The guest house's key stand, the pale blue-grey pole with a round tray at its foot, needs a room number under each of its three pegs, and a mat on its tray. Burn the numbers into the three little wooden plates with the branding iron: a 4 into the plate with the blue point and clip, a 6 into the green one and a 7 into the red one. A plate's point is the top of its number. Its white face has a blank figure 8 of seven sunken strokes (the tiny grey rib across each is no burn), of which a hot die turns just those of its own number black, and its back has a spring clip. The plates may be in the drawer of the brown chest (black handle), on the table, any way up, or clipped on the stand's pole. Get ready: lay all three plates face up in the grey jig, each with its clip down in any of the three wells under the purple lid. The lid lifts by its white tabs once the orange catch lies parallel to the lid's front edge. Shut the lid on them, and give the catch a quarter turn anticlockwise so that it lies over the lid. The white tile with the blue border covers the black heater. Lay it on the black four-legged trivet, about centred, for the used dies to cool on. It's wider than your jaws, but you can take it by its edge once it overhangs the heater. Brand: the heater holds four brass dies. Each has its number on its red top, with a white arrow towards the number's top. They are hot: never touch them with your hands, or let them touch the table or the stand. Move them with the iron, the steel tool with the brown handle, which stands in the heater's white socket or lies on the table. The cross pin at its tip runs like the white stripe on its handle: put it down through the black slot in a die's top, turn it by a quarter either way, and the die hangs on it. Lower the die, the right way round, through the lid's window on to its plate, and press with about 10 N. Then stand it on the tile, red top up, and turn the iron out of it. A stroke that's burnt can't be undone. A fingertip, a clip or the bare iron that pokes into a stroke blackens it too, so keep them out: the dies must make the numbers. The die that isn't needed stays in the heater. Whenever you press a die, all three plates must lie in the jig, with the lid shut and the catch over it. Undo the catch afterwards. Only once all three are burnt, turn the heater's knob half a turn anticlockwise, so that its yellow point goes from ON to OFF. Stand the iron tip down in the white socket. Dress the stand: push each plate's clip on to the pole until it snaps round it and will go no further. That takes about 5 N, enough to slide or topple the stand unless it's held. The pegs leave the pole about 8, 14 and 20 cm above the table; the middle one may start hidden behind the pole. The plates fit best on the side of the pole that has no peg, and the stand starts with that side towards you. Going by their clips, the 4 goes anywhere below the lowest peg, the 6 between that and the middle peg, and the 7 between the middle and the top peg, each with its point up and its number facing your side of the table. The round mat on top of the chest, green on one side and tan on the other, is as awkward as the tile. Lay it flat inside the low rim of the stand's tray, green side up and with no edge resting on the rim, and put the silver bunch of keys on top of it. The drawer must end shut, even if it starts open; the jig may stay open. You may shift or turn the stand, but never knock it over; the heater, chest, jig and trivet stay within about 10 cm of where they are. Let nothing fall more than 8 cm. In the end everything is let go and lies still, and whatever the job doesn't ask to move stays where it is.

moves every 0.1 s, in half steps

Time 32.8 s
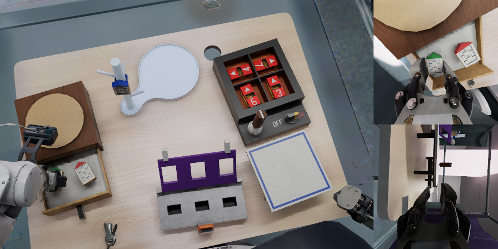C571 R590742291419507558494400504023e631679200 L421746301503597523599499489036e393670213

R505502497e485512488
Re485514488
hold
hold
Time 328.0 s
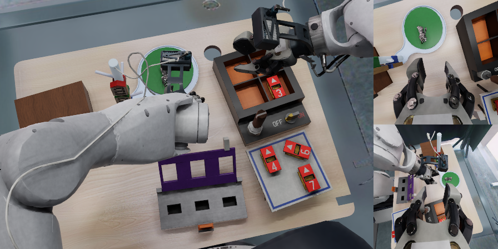C571 R525684349413550500499499600041e612616287 L498732350501582557600500499047e450626280

hold
hold
hold
hold
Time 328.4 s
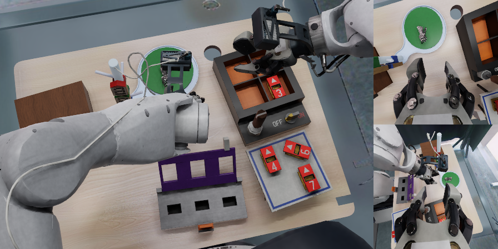C571 R525684349413550500499499600041e612616287 L498732349501582557600500499047e450626280

hold
hold
hold
hold
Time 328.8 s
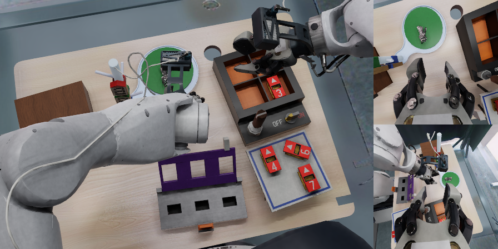C571 R525684349413550500499499600041e612616287 L498732349501582557600500499047e450626280

done
